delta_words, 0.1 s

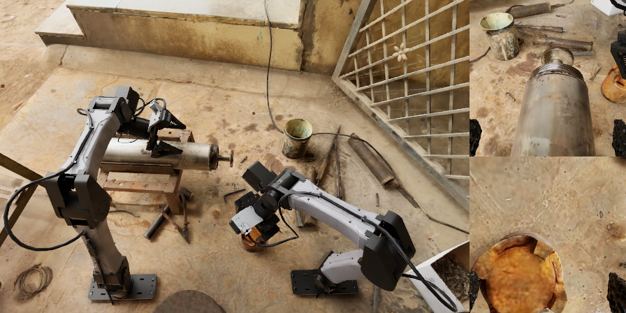R 39 808 297, -38 92 -12, -62 -15 77, 94. L -170 656 512, 90 43 -1, -1 0 -100, 93. Camera 938, -1 83 56, 100 1 0

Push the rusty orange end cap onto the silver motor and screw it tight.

R right 8 down 12 near 2 tipaway 5 ccw 7 tipright 13 L right 0 open 1
